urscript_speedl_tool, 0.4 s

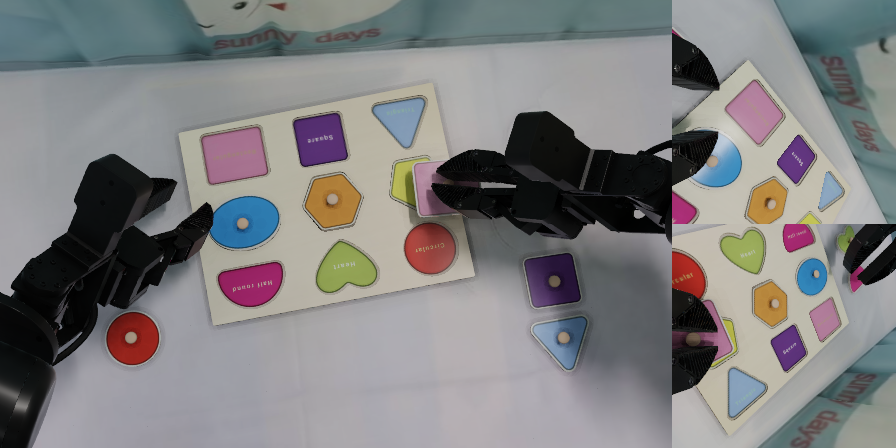R 120 896 207, -66 72 22, 32 0 95, 12. L -162 896 182, 36 76 53, 83 0 -56, 37. Camera 952, 0 98 18, 100 0 0

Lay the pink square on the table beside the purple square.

speedl(in_tool([-0.109, 0.016, -0.094, -0.03, -0.01, 0.03]), a=5) # right
rq_move(255) # right
speedl(in_tool([0.017, 0.066, 0.022, -0.03, -0.01, 0.04]), a=5) # left
rq_move(163) # left
